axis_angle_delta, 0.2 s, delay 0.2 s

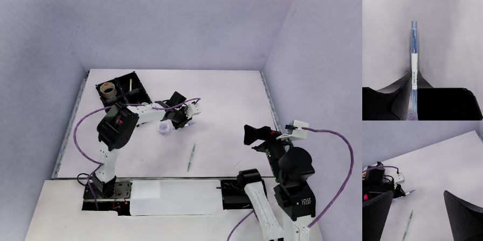R 136 -287 336, 100 4 -9, 1 -93 -38, 82. L 330 -39 20, 19 -55 -81, -95 -32 0, 8. Camera -183 2 942, 51 -3 -86, -2 -100 2

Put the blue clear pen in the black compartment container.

right rotation: -0.37 -0.79 0.49 0.1
left position: -0.1 0.0 -0.3; rotation: -0.70 -0.69 0.16 0.2; gripper: 0.0
